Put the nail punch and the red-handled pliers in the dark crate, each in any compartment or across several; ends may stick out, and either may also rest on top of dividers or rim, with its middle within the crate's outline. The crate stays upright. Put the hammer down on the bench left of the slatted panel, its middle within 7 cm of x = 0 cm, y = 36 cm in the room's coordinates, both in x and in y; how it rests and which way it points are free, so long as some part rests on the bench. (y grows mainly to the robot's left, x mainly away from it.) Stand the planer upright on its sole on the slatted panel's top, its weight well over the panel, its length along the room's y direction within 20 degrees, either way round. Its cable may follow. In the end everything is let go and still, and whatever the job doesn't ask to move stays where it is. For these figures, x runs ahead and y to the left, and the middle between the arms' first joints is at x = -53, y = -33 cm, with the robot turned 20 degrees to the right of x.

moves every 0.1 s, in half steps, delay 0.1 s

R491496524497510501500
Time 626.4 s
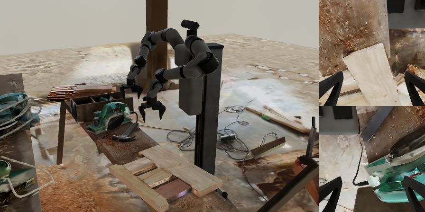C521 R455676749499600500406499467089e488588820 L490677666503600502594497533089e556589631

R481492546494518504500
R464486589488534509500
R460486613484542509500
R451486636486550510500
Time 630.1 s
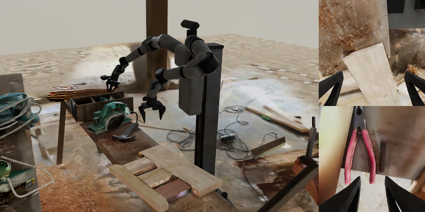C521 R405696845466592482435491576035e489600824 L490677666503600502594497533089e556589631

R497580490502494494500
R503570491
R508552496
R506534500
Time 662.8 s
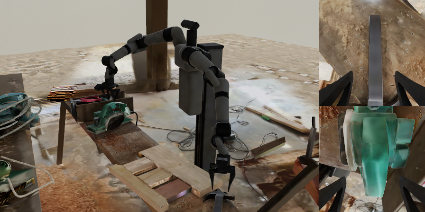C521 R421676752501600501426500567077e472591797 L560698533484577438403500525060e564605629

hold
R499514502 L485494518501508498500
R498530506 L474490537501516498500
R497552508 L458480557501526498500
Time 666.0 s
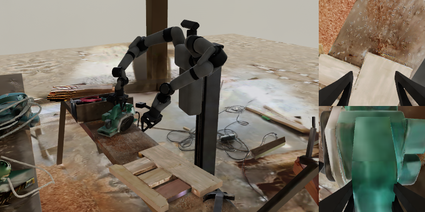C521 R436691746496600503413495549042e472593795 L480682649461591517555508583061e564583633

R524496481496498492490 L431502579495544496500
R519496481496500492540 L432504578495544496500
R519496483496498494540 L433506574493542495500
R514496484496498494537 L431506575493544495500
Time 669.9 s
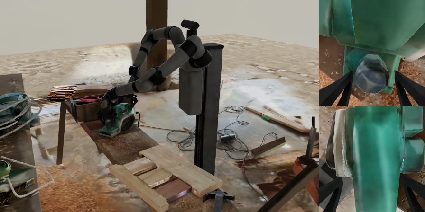C521 R443693757478589460413500549087e490584818 L423706718509597524595498469061e496618680

R496500501499500502460 L495500507501500503463
R496498499499498502460 L494498504501500503476
R498500499500500500477 L497500503501500503489
R500500500500500500489 L497500503501500503489
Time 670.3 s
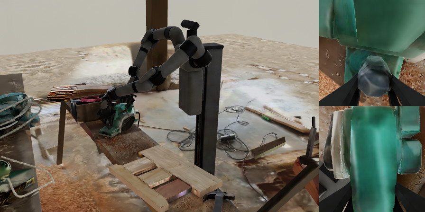C521 R443693757477589460413499549042e490584818 L422707719508597524595499469035e496618680

R501500498500500500489 L499500504500500500489
R503500499500500500489
R502494501 L499492504
R500486500 L497486503
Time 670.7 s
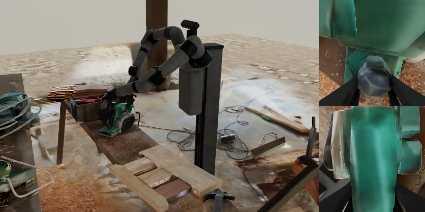C521 R443693757477589460413499549042e490584818 L422707719509597524595499469036e496618680

R500474500 L497472501
R503460499 L497460501
R496450499 L492450497
R484444496 L480440495498498506490
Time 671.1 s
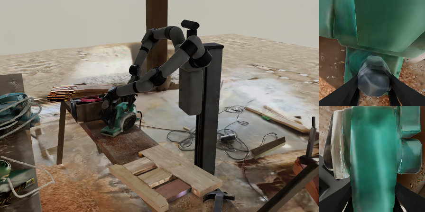C521 R445692757479589460413501549042e491583818 L425706719511596525595497469036e497618678

R483452494 L477446492497498508490
R487462495 L481458493
R489474496 L484472496
R489478496 L484476496
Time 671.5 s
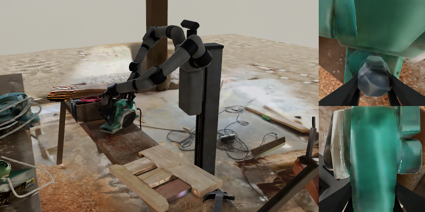C521 R444686757478589460413500549042e494579819 L424700719510596525595498469036e497615675

R489480496 L482476496
R489480496 L484476496
R489480496 L484476498
R489482494 L482478496
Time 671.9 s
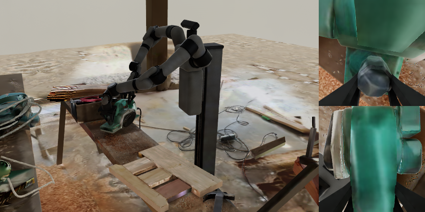C521 R444686757478589461413500549042e494579820 L424700719510596525595498469036e497615675

R491488495 L486484497
R495492496 L492490497
R496496499 L496494499
R497496497 L496496501
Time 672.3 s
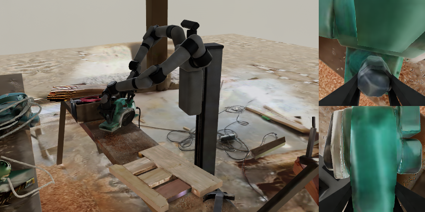C521 R443684757477589460413500549042e494578820 L423698719509597524595499469036e497614675

R498500499 L496496501
hold
hold
hold
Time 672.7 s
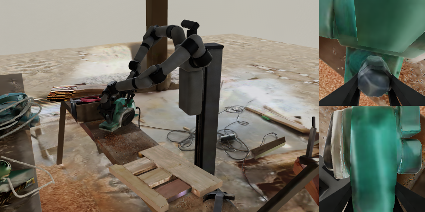C521 R443684757477589460413499549042e494578820 L423697719509597524595499469036e497614675

R509496480500494500490 L513494477500494500490
R518492462500490500490 L529492453500490500490
R534484429500480500490 L558486415500482500490
R544482405500474500490 L576482389500476500490
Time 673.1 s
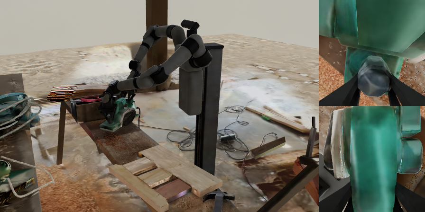C521 R445682752479589459411500545042e493578819 L427696714507597524597499474035e501612667

R549478392500472500490 L585480375500474500490
R548478390500472500490 L583480375500474500490
R549482388500470500490 L585484375500474500490
R551486387498470499490 L589488377499472502490
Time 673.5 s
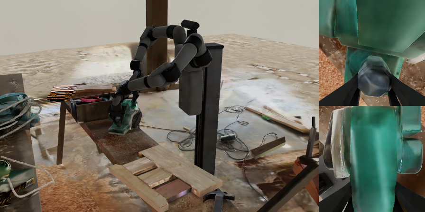C521 R453679735486589457405500530042e488579814 L441692694503597526599499490035e514605649

R556492384498470499490 L596494375498472499490
R559496383498470499490 L598500376500472500490
R558500379500468500490e445548423 L600504374500472500490e608464458
R559502377500468500490e450552414 L603504373500470500490
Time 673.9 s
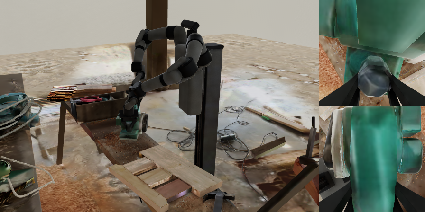C521 R463676711496589455400500509042e477584800 L460689668497597525599500512035e535594636

R561504377498468499490 L604508380500470500490
R560506381498468499490 L604508382500470500490
R560504379498466499490 L607508385501470498490
R562502375498466499490 L607506385500468500490
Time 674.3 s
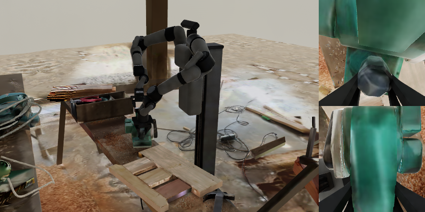C521 R472677691504589454400500491042e469591785 L476689648493597524596500529035e552588632

R562500375500466500490 L606504387500470500490
R560500373498468499490 L605504391502470501490
R560498373497468501490e512532383 L602502394502470501490
R562500374497468501490 L604504395500470500490
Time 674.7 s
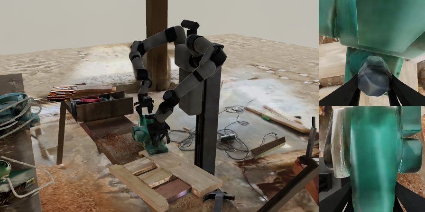C521 R483677665515589457405501468042e468596760 L497690624488597522586499551035e566581633

R565498372497468501490 L605504397500470500490
R569498372497466501490 L605504397500470500490
R563506382496470501490 L594510408500474500490
R557516395496474501490 L582520419497476501490
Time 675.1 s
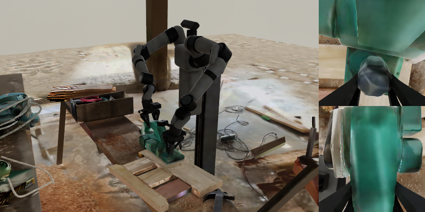C521 R493677642524589462414501449042e474599739 L515690605484597520574499567035e571579634

R539532439498484499490 L554536456500486500490
R526540475498492499490 L531546485
R513534492 L513540500
R511524493 L511528500
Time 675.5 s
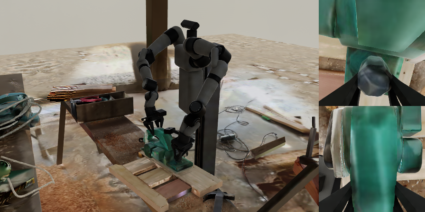C521 R497684633526589463418501443042e481602728 L522696598482597518569499573035e571582633

R516512491e503520497 L517514495
R516508491e503520499 L516512497
R515506493 L516508497
R515506495 L513506498
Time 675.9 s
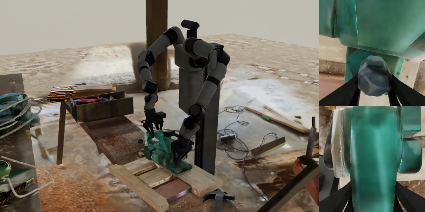C521 R497686632526589463418501443042e481604728 L522699597482597518569499573035e569584633

R515504495 L513504498
R513504494 L513504498
R513504494 L513504498
R510502495 L513504498
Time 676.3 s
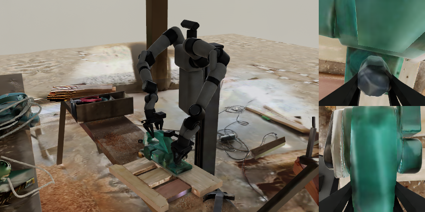C521 R497686632526589463418501442042e481605728 L522699597482597518569500573035e569584633

R510502497 L511502500
R508502496 L511500500
R507500498 L509500499
R505500498 L508500501
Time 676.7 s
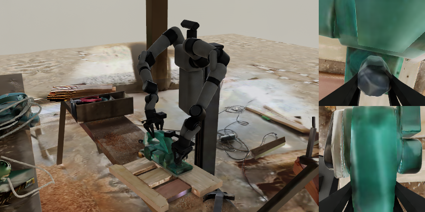C521 R497686632526589463419500442042e482605728 L523699597481597518568500573035e569584633

R504500499 L506500502
L504500501
hold
hold
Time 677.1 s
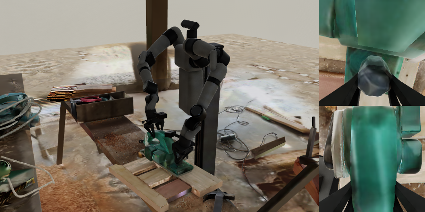C521 R498686632527589463419500442042e482605728 L523699597481597518568500573035e569584633

R502500501500500500540 L502500501500500500531
R502500501500500500540 L502500501500500500531
R496504505503502499531 L503506503501500498523
R483510511504504499511 L502516513503500497505
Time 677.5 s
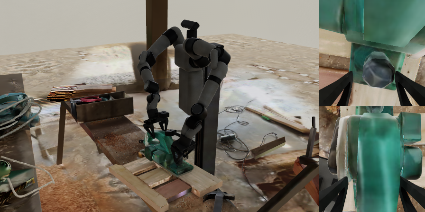C521 R501684630528588461420499440075e482605728 L523697595480597516568502573063e570583633

R486510510 L500514513
R488508509 L504510508
R494504506 L505508504
R496502505 L503504503
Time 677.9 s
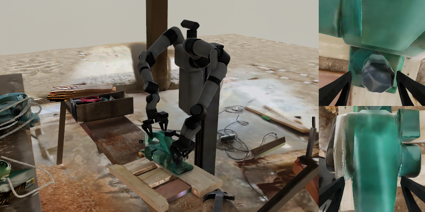C521 R499685631527588461420499441081e482605728 L523698596480597517568501573065e570584633

R499482502 L501482503
R499462502 L502460501
R503430499 L499430496
R501414498 L501412492
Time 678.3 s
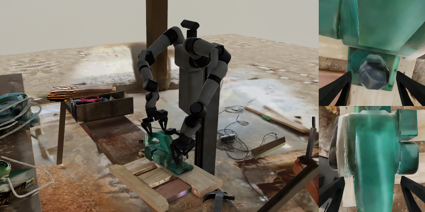C521 R499681631527588462419500441081e481603729 L523694597482597518569499573065e571581634

R498430499 L502424494
R496452501 L501444496
R499480504 L502474501
R501492503 L501492503
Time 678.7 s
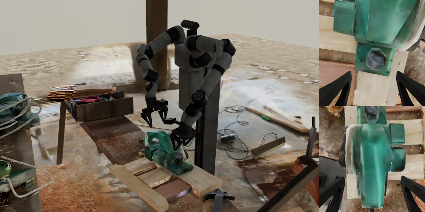C521 R498669631527588462419499441081e480596730 L523682596481597517568500573065e576574637

R502496501
R503496499
R503496499
R503496499
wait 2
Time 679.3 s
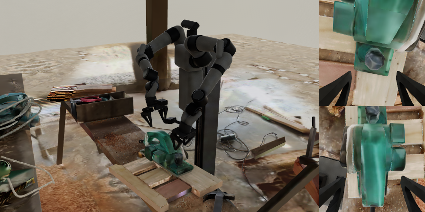C521 R499669631527588462419500441081e479596730 L523682596481597517568500573065e577574637

hold
hold
hold
hold
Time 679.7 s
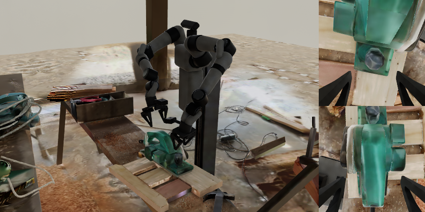C521 R499668631527588462419500441081e479596730 L523681596481597517568500573065e577574637

hold
hold
hold
hold
